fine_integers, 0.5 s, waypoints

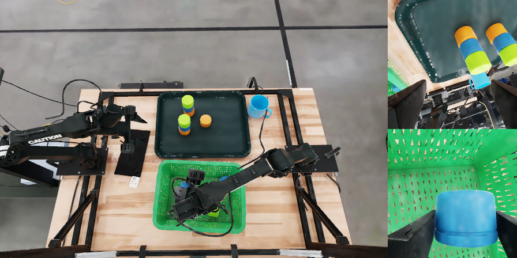R -136 43 98, 37 37 -85, 93 -22 31, 51. L 81 207 193, 21 -69 -69, 95 -1 31, 61. Camera -301 4 1036, 42 1 -91, -1 -100 -1
-13603,4306,9759,-22692,-19279,-8451,5121,8080,20700,19251,17902,15519,-4074,6112

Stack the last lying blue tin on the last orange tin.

-14250,2832,14341,-26331,-11240,-6407,3755,8085,20694,19262,17889,15517,-4087,6219
